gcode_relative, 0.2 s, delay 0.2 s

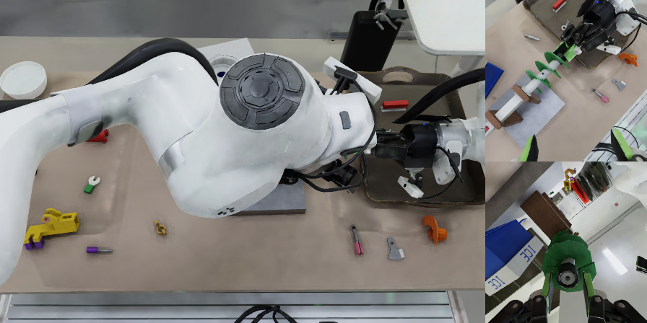R 446 -245 152, -5 100 -1, -78 -3 62, 39. L 314 -137 291, 31 -32 -90, -62 -78 6, 85. Camera -13 -7 858, 51 -2 -86, -1 -100 2

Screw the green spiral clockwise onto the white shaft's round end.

T1 G91 G1 X0.0 Y-0.3 Z0.1 A0.9 B-22.5 C0.0 S38.6
